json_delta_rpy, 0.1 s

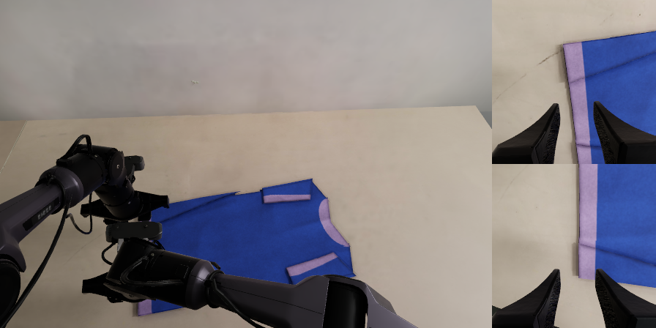R 200 225 84, 17 28 -94, 13 -96 -26, 37. L 341 249 83, 9 2 -100, 8 -100 -1, 37. Camera 9 28 704, 60 -3 -80, -5 -100 0

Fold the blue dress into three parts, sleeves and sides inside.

{"left": {"position": {"x": 0.3, "y": 0.0, "z": -0.1}, "grip": 0.38}}
